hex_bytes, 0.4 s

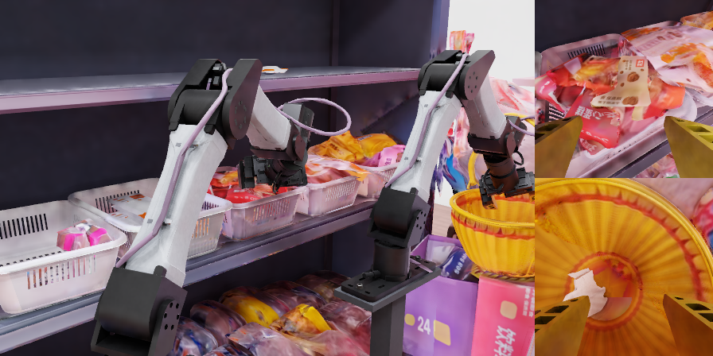R 600 372 1232, 49 73 48, 87 -34 -36, 74. L -1 282 1111, -26 45 86, 96 1 28, 84. Camera 412, 0 25 97, 100 0 0

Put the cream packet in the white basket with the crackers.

83480A6687DE95F7AB35C81A8828CA65A7C197A1A4
